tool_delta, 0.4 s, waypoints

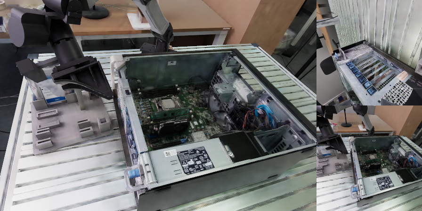R -78 330 339, 50 58 -64, -16 79 59, 56. Camera 512, 9 72 69, 99 -12 0

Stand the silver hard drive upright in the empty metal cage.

R520523487497504502499
